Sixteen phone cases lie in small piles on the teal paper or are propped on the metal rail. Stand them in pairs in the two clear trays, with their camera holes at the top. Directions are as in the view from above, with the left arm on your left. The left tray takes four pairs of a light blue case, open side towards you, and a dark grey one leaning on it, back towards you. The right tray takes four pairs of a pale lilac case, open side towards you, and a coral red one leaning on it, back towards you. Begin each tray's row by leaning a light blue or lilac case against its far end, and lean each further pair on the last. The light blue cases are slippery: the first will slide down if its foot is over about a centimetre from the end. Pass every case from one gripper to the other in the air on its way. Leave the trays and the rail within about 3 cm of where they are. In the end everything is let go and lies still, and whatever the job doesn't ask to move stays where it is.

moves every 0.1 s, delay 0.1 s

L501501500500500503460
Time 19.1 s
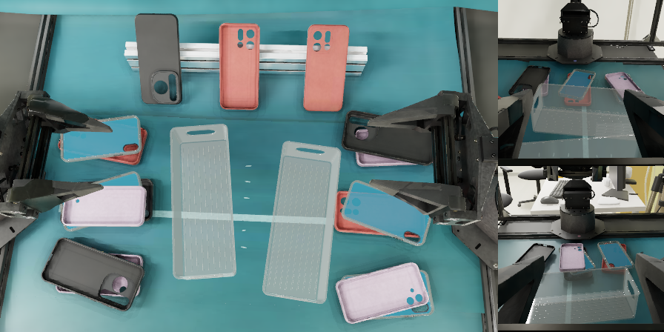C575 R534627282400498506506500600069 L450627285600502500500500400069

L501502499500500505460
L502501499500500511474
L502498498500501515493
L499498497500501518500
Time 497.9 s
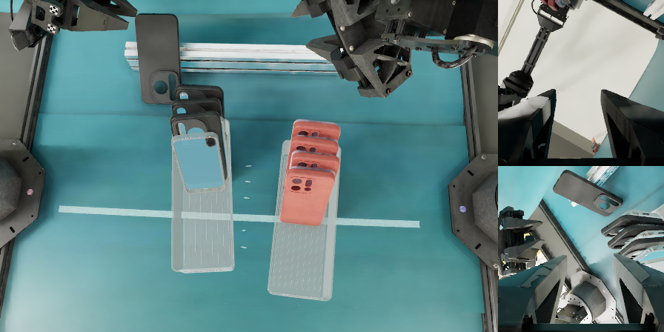C575 R508603320454575547549566442034 L449643348590528467516549586033

R495491502503499502500 L485514512477487496500
R495491501503498502500 L484515511477488495500
R495491502503498502500 L483516512477488495500
R495491501503498502500 L483518512477488494500
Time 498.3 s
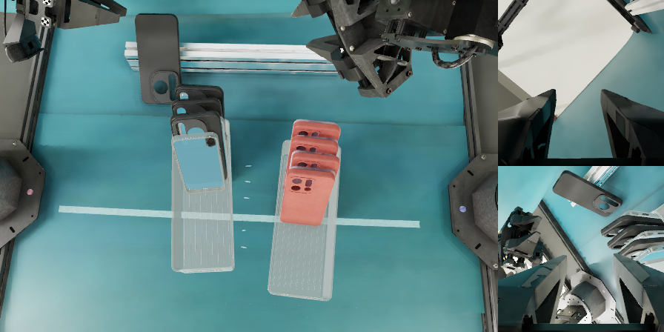C575 R508603320454575547549566442034 L443649353595518476505568573033

R495490501503498503500 L482519512477488493500
R495491502503499503500 L483523512478489493500
R495490502503499502500 L483526512479489493500
R496491502503499502500 L488530513484493494500
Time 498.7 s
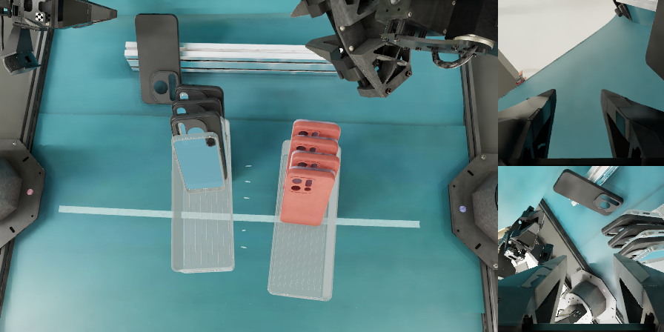C575 R508603320454575547549566443034 L437656357599508487501583555033

R496491502503499502500 L492529513490496495500
R495491502503499502500 L496525512493497497500
R495491502503499502500 L497519511495498497500
R495491502503499502500 L498512508497498498500
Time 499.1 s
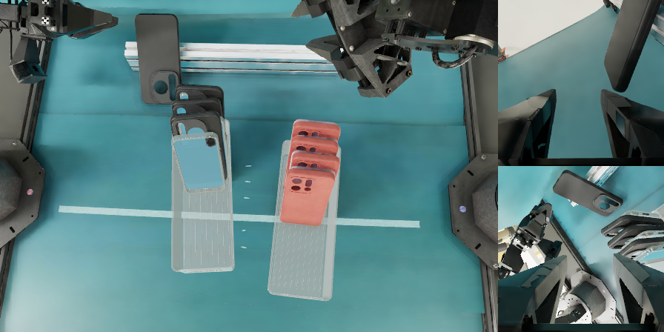C575 R508603320454575547549566442034 L434666361600503492501589546033

R495491501503498503500 L499509506498499498500
R495491502503499502500 L499509506
R495491501503499502500 L499509506
R496491501503499502500 L499508505
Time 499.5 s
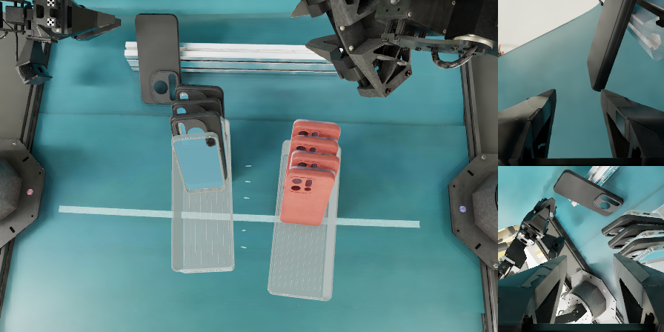C575 R508603320454575547549566443034 L434670363600503493501589545033

R495491501503498502500 L500507505
R495490501503498503500 L500507504
R495492501503498502500 L499506505
R495490501503499502500 L499505504
